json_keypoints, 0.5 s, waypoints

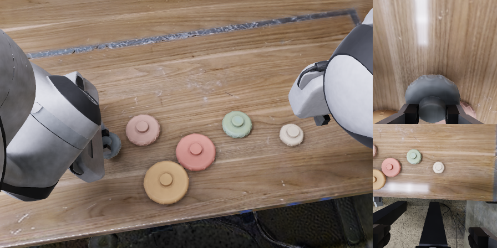R 322 -244 313, -3 -1 -100, 1 -100 1, 78. L 468 137 61, 1 -38 -93, 100 0 1, 26. Camera 83 34 797, 47 -8 -88, -17 -99 0
{"right": {"points": [325.2, -243.5, 432.5, 321.3, -195.5, 312.2, 321.9, -293.3, 312.9]}, "left": {"points": [467.7, 182.5, 171.8, 491.5, 137.2, 60.8, 445.4, 137.2, 60.5]}}

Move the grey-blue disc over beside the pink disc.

{"left": {"points": [465.8, 182.8, 142.3, 486.1, 138.2, 30.9, 445.5, 138.1, 31.0]}}
